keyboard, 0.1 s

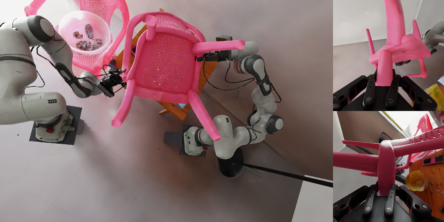R 454 732 415, -94 28 -21, 11 81 58, 36. L 84 959 360, 64 -75 17, 71 48 -52, 46. Camera 1125, 33 93 14, 94 -34 0

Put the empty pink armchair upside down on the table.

R> d14 f17 w12 k2 e1 j2 x35 L> d8 f4 w7 k2 e1 j1 x40
